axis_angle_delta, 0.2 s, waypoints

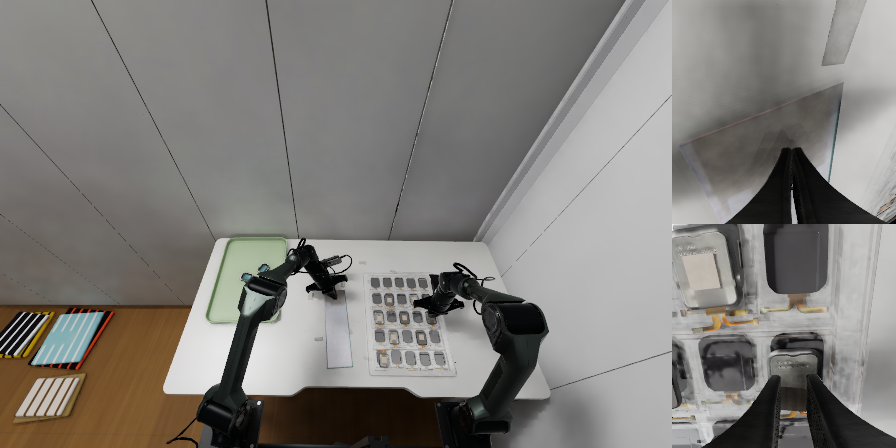R 318 -298 42, 0 0 -100, -1 -100 0, 14. L 390 47 17, -25 -47 -85, 6 -88 47, 0. Camera -78 52 977, 65 0 -76, 1 -100 1

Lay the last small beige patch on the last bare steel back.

right position: 0.1 -0.1 -1.0; rotation: -0.16 0.98 0.11 0.7; gripper: 1.0
left position: -0.4 0.6 -1.3; rotation: 0.83 0.56 0.00 1.8
